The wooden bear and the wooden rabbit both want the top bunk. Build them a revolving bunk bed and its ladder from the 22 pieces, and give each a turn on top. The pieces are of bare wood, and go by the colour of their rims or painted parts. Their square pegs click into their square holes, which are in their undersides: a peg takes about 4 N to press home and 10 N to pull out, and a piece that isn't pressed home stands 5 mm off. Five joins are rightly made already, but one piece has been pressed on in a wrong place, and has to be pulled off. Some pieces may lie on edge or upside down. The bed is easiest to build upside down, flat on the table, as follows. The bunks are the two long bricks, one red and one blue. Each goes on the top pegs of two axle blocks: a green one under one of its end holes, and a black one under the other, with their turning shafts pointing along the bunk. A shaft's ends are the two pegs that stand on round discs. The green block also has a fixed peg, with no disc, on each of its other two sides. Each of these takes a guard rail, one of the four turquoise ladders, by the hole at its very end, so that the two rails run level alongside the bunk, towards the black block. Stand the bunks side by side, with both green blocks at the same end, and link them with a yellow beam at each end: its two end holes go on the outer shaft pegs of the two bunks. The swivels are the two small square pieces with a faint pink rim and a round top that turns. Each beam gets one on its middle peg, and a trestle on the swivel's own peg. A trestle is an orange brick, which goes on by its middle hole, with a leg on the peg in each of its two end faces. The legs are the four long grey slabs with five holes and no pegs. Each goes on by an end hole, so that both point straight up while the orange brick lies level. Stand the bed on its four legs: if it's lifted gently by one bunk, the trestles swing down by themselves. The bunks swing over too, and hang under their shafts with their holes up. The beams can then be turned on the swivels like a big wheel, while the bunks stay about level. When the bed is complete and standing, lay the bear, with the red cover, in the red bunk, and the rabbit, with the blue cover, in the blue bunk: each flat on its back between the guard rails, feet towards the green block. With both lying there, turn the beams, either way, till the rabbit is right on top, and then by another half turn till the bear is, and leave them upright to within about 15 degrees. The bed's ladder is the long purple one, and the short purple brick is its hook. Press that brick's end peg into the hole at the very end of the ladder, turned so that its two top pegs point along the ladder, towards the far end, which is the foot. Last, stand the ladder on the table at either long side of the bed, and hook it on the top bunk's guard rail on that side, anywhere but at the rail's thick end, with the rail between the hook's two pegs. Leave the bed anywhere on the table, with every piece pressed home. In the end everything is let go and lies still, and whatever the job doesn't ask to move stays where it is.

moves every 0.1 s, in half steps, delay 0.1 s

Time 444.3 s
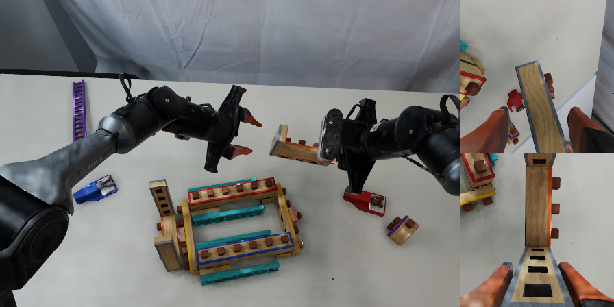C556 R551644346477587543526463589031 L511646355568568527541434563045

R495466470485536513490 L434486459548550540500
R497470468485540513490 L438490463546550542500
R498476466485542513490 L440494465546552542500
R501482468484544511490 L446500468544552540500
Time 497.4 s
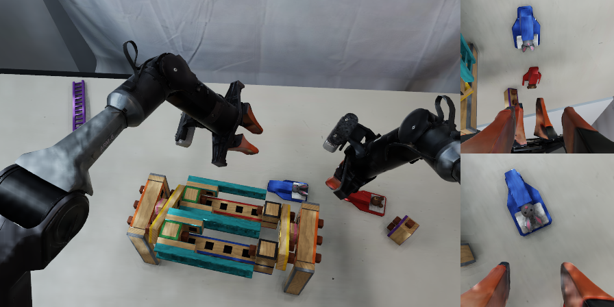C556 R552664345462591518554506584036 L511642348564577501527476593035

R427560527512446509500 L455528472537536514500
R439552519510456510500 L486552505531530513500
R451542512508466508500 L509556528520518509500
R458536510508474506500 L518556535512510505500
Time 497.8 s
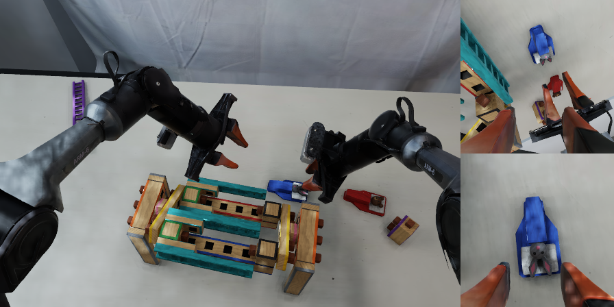C556 R542672348454588513532503595036 L506646345561579503542464583035

R468530507504482504500 L521548531506506504500
R476528505502490504500 L523536527506504502500
R484518501 L517520517506504502500
R488512499 L510508508506502502500
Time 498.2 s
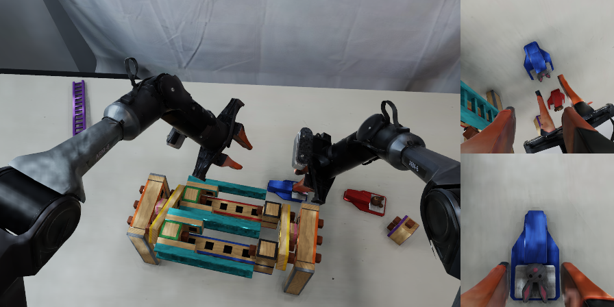C556 R538677350452587512523499597036 L509654349559580503545463581035

R492508496 L504500504
R494508496 L502500504
R494508494
R494508494
R494506496
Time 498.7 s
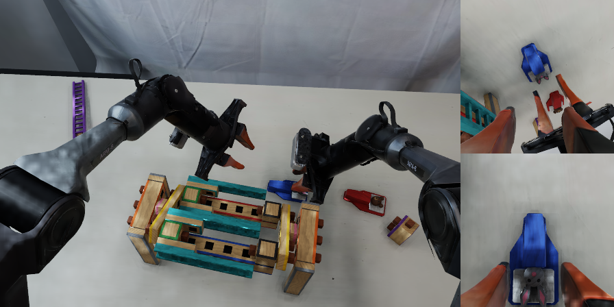C556 R538677350451586512522499597036 L510654350559581504546463581035

R496504496
R498504496
hold
hold
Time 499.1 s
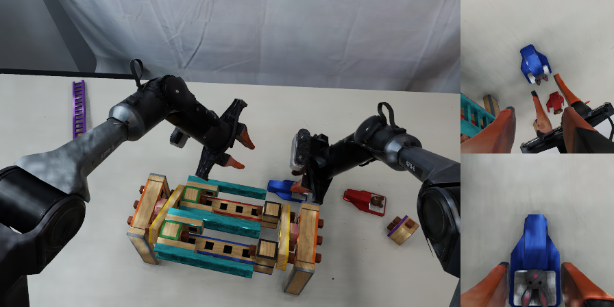C556 R537678350451586512522499597036 L510654350559581505546462580035

hold
R492516498
R484528501
R482534501
R488526501
R490520500
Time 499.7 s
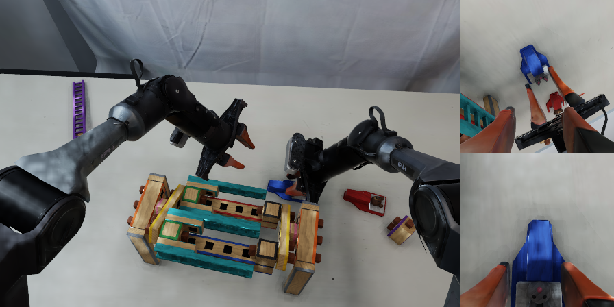C556 R534682350451586511522500598036 L510654350559581505546462580035

R490518500
R492518500
R494518502
R494516502
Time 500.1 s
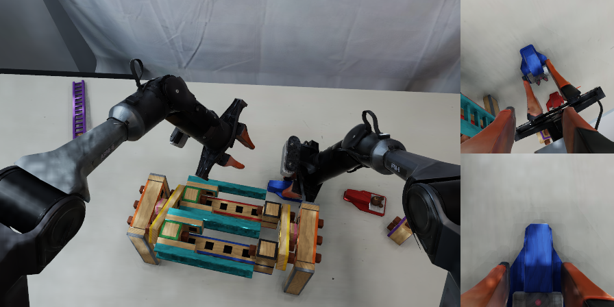C556 R533684350451586511522500598036 L510654350559581505546462580035

R494514502
R494512502
R498508502
R500504502
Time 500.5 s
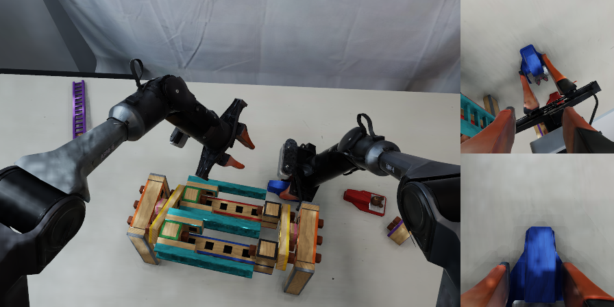C556 R532687350451586511522500598036 L510654350559581505546462580035

R500500502
R500498500
R500498500500500498464
R502498500500500498464
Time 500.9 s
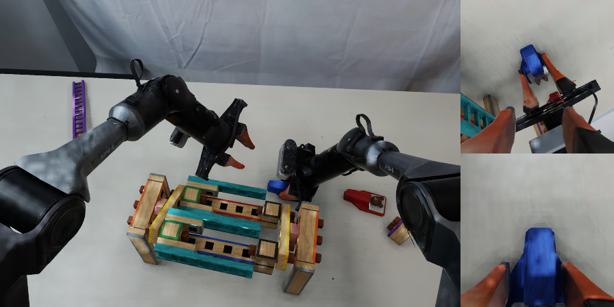C556 R532687350451586511522500598022 L510654350559581505546462580035

R502498500500500498479
R502498500500500498479
R502498500500500498479
hold
hold
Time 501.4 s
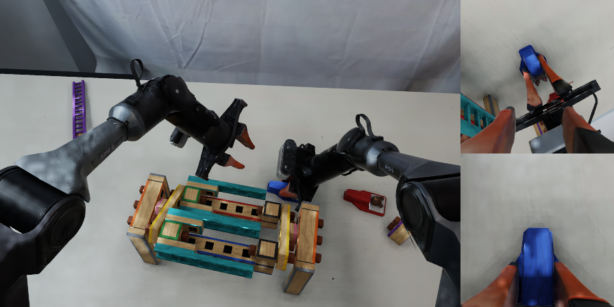C556 R532687350451586511522500598022 L510654350559581505546462580035

hold
hold
hold
R500480502 L486490497508506502500
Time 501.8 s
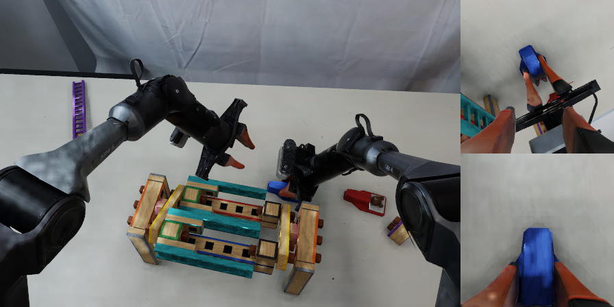C556 R532687350451587511522500597022 L510654350559581505546462580035

R498462502 L472480493514510505500
R496424502 L449468488525516511500
R492392504500498504490 L435464487529518515500
R492362502 L433468487529518515500
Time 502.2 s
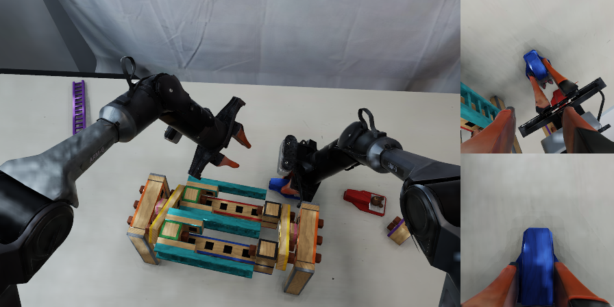C556 R532679351453587511521500598022 L505649348556582509555455571035

R492348498498500506490 L435474489527516513500
R469354475 L445482489521514513500
R446366456496502502490 L451486488519512511500
R419392430494500500490 L461492490514508509500
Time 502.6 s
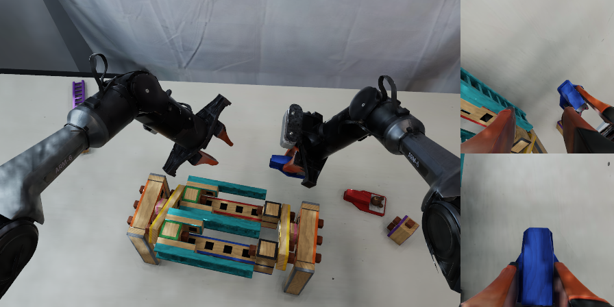C556 R529656350452587511522500597022 L497644346552584516564449558035

R402410412494500498490 L468496491510506508500
R397428401494500500490 L478500497506502506500
R401440392494502500490 L484504499
R408454382492502502490 L488506501
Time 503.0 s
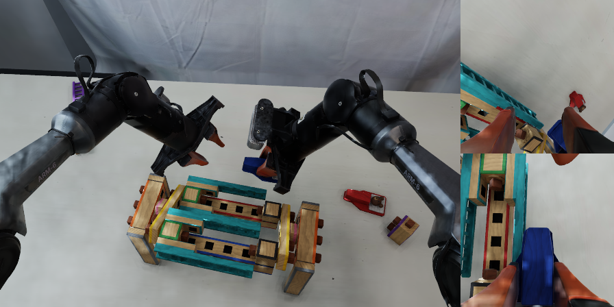C556 R514643337453588510521501598022 L494642345551584518567448553035

R414462378492504504490 L490506500
R429468385494504504490 L492506500
R439472397496504506490 L492506500
R454476418498504506490 L494506500
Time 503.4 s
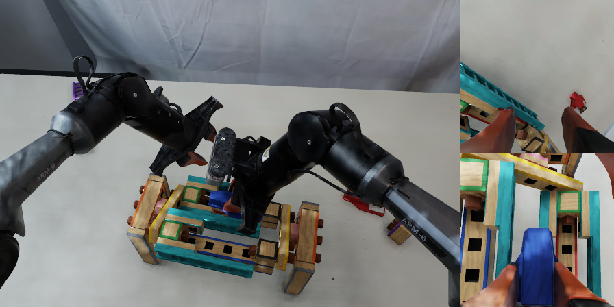C556 R499637314453588505520505598022 L493643345550584519567448554035

R465482432498504506490 L496504500
R474488449498504506490
R478492459498502506490
R487504477
